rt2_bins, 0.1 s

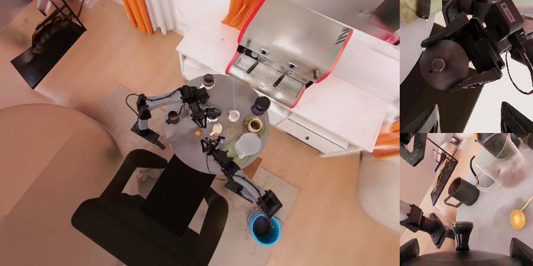R 136 -40 198, 39 87 -32, 49 -48 -72, 74. L 189 20 274, -52 -74 -43, -7 -46 88, 50. Camera -78 -115 1263, 22 13 -97, 51 -86 0

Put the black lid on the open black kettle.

0 129 127 130 130 124 130 74 128 127 126 129 128 128 126
